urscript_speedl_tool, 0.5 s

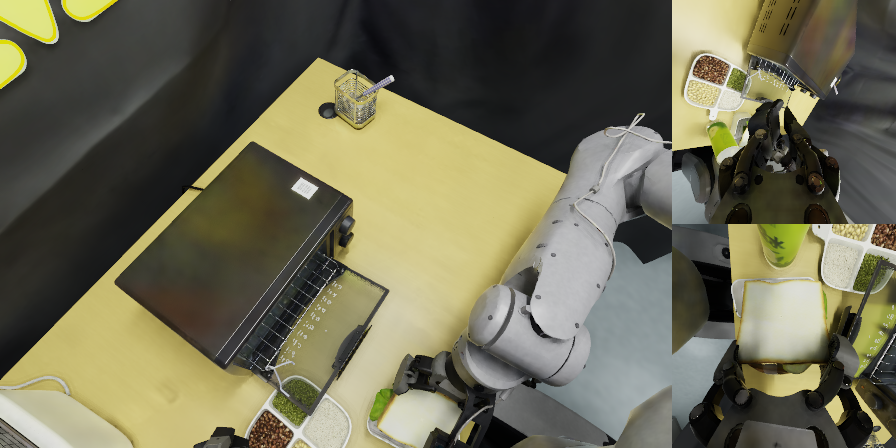R 144 640 2, -24 93 -27, -89 -10 44, 110. L -131 480 -41, -7 75 66, -8 -66 74, 0. Camera 765, 0 90 43, 100 0 0

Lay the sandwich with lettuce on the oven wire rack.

speedl(in_tool([-0.014, 0.049, -0.001, -0.24, 0.11, 0.35]), a=5) # right
rq_move(44) # right
speedl(in_tool([0.000, 0.000, 0.000, 0.00, 0.00, 0.00]), a=5) # left
rq_move(255) # left
